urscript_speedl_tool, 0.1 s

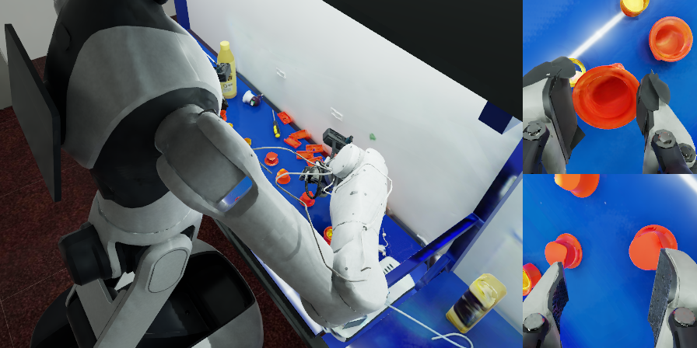R 132 853 714, -32 78 53, 86 48 -18, 54. L -131 847 991, 66 73 -18, -14 -12 -98, 36. Camera 941, 0 75 66, 100 0 0

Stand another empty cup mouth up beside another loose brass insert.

speedl(in_tool([-0.013, 0.020, 0.017, -0.50, -0.20, -0.31]), a=5) # right
rq_move(140) # right
speedl(in_tool([-0.026, -0.024, 0.011, 0.25, -0.43, -0.12]), a=5) # left
rq_move(207) # left
